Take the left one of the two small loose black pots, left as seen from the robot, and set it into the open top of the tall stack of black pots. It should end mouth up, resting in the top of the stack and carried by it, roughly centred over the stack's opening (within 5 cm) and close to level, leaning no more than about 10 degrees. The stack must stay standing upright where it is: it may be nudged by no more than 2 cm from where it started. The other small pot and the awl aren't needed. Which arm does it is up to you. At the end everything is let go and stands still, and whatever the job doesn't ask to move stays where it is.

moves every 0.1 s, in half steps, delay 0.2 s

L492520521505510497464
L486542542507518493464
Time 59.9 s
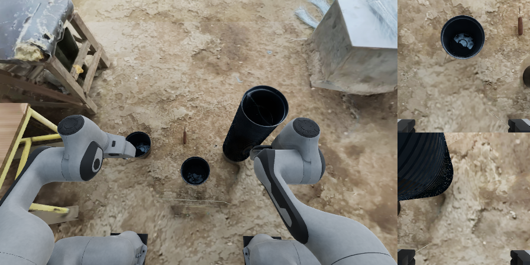C565 R569700310500600500600500499078e568614195 L413697313501600502600499499070e412614195

L484548543507518493481
L481566549505522490500
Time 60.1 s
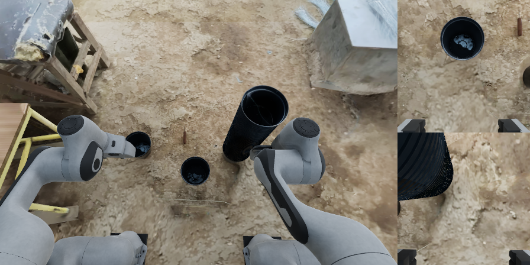C565 R569700310500600500600500499078e568614195 L413697314501600505600499496040e412614196

L482576558505526490505
L484578562507528489500
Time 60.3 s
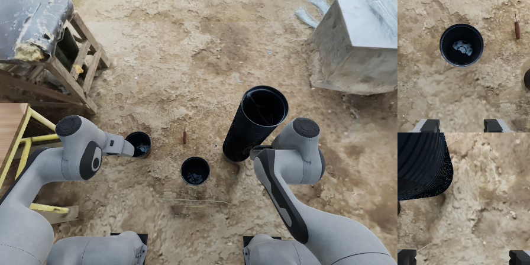C565 R569700310500600500600500499078e568614195 L411700317503600507600498491042e411613200

L484582566506528487500
L484584569508530486500
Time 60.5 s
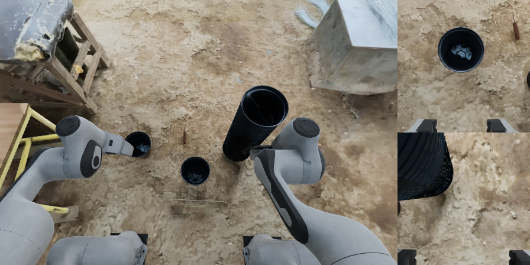C565 R569700310500600500600500499078e568614195 L409705322505599510599496483042e410611205

L482578570509528488500
L480578574509528488500
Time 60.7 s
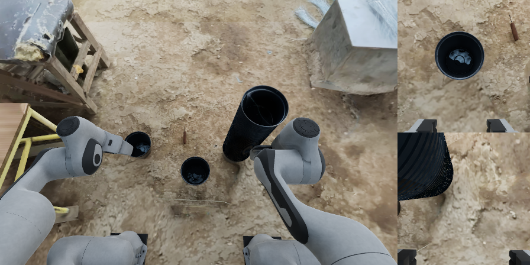C565 R569700310500600500600500499078e568614195 L407710326510599512597494476042e408609212

L479578576508528490500
L479574576508528490500
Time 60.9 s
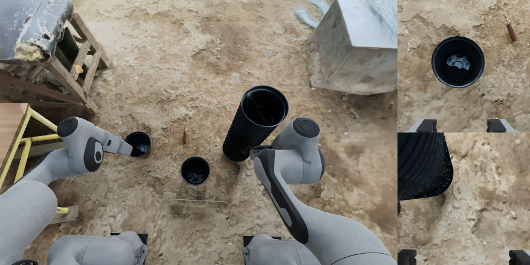C565 R569700310500600500600500499078e568614195 L406715330514598514594491468042e407608220

L477578577509528492500
L474580580510530494500
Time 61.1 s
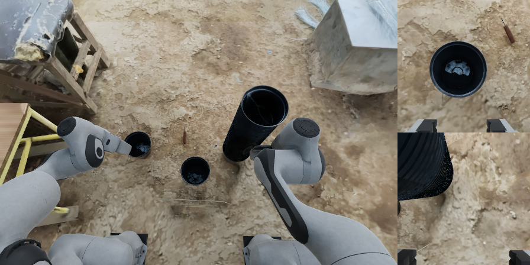C565 R569700310500600500600500499078e568614195 L405720334518597516591489461042e407608228

L475578577509528495500
L473580578510528496500
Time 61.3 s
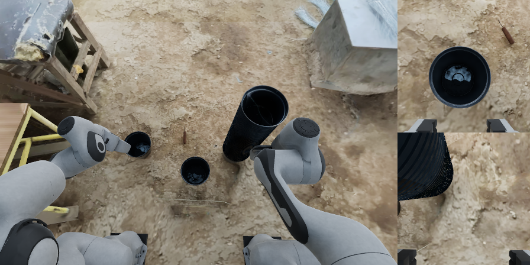C565 R569700310500600500600500499078e568614195 L403724339523596518588487454042e407608237

L473578578510526496500
L476572571510524496500
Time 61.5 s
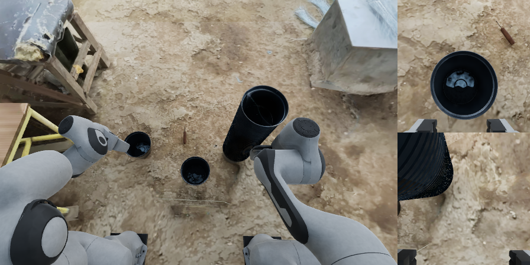C565 R569700310500600500600500499078e568614195 L402729344527595519584487447042e409609245

L479562558505520497500
L483552548502518496500
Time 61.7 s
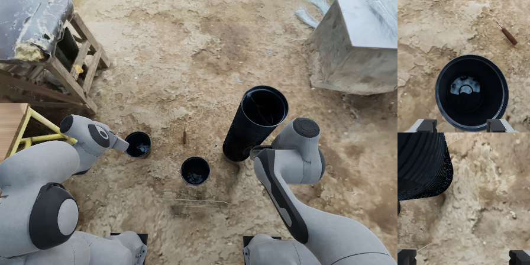C565 R569700310500600500600500499078e568614195 L400734349529594520580488442042e411611253

L485542540501514494500
L486534534503512493500
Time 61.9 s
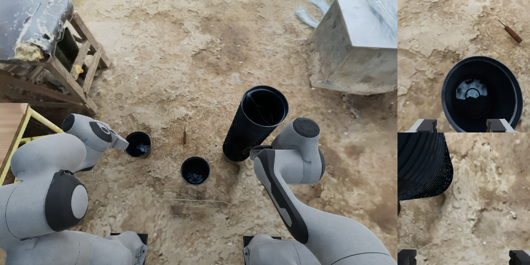C565 R569700310500600500600500499078e568614195 L399738352530593520577489438042e412613259

L490530530503510493500
L494528525503510493500
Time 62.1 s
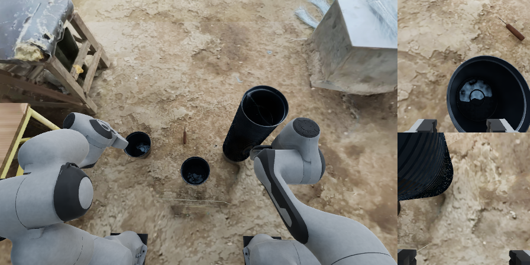C565 R569700310500600500600500499078e568614195 L398739354531593520575489435042e413615263

L496528524501508494500
L497528521501508494500
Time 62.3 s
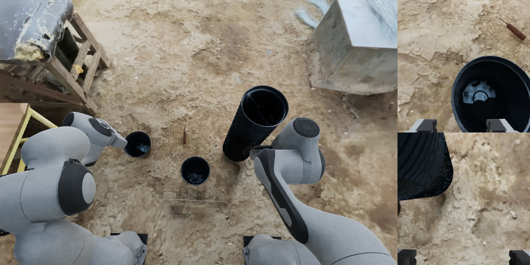C565 R569700310500600500600500499078e568614195 L397741356532593520574489433042e413616265

L497528521501506494500
L497526518501506494500
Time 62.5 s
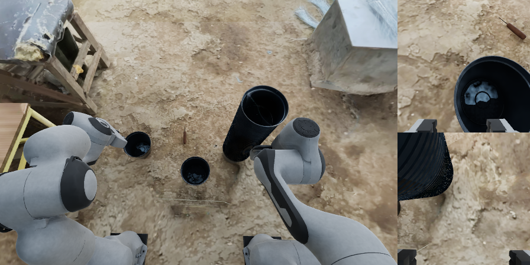C565 R569700310500600500600500499078e568614195 L397742357533592520572489432042e413617267

L498522515501504494500
L500518512
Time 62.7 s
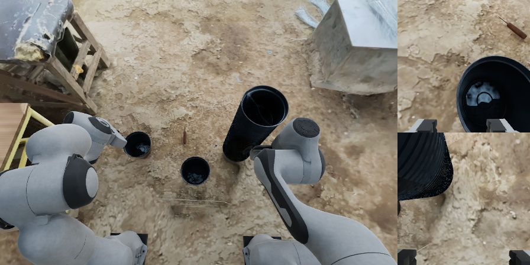C565 R569700310500600500600500499078e568614195 L396743357534592520571489431042e413617268

L501514509
L503512508
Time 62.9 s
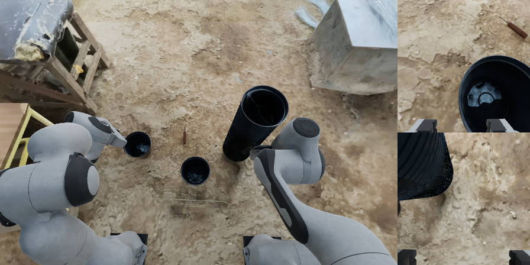C565 R569700310500600500600500499078e568614195 L396743358534592520571489430042e413618269

L501512506
L501510506
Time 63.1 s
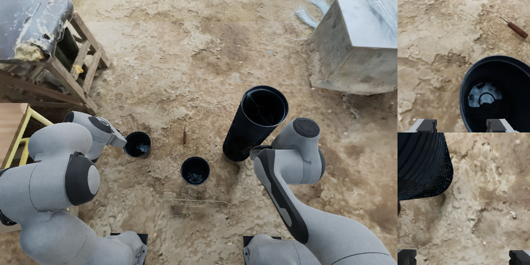C565 R569700310500600500600500499078e568614195 L396743358535592520571489430042e413618269

L499508506
L499506503
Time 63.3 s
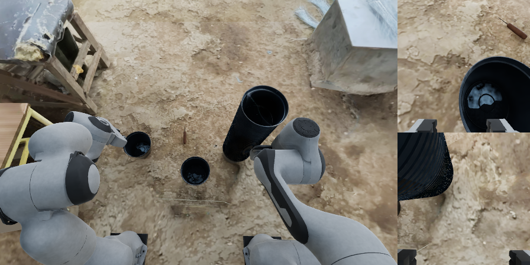C565 R569700310500600500600500499078e568614195 L396744359536591520571488430042e413618270

hold
hold
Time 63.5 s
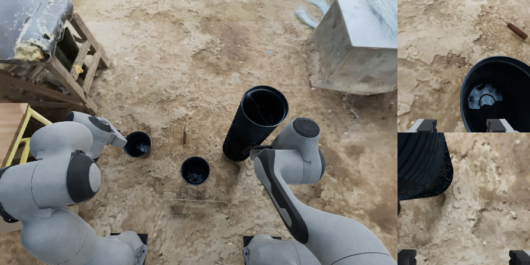C565 R569700310500600500600500499078e568614195 L396745359536591520570487430042e413619271

hold
L502496499
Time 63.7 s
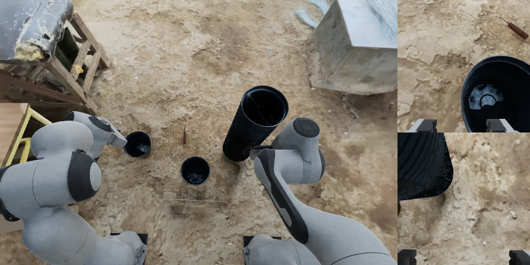C565 R569700310500600500600500499078e568614195 L396745359536591520570487430042e413619271

L501496497
L501496497
L501496497
L501496497
hold
hold
L501496497
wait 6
L510522505
L519546512
L527572516
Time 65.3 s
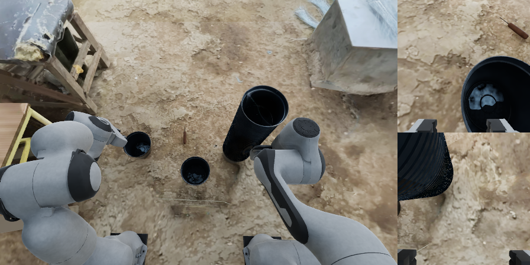C565 R569700310500600500600500499078e568614195 L397745359537591520570487430042e413619271

L526594519
L515594521497500507500
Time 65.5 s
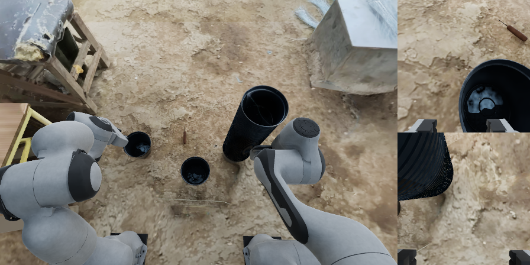C565 R569700310500600500600500499078e568614195 L400748359538590521570486430042e414620273

L508582524498500508500
L499560524500500507500
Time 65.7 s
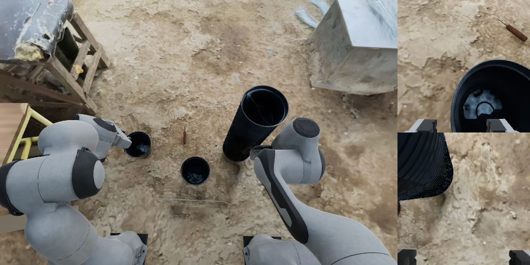C565 R569700310500600500600500499078e568614195 L402752359538590520570486430042e414622276

L493542523
L491528520500500504460
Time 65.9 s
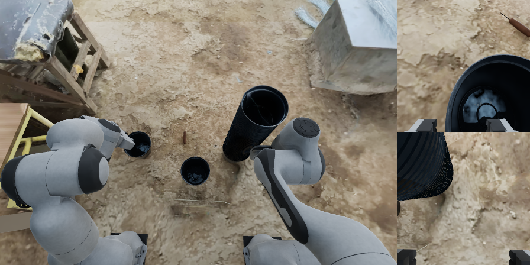C565 R569700310500600500600500499078e568614195 L403756360537591519570486430042e415624278

L490524518500500504460e490518522
L492522514500500504474
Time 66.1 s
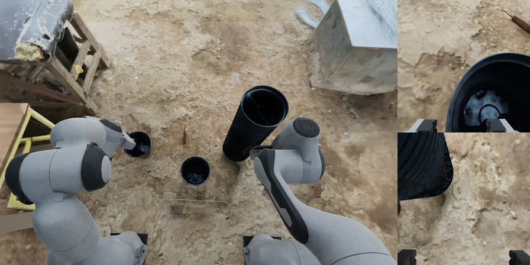C565 R569700310500600500600500499078e568614195 L403757361537591520570486430026e415625279

L491524512
L494522509
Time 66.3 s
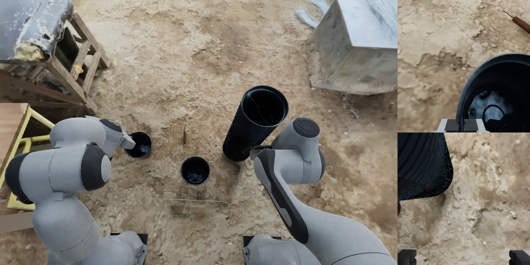C565 R569700310500600500600500499078e568614195 L403757361537590521570487430003e414625280

L495522508
L499494503
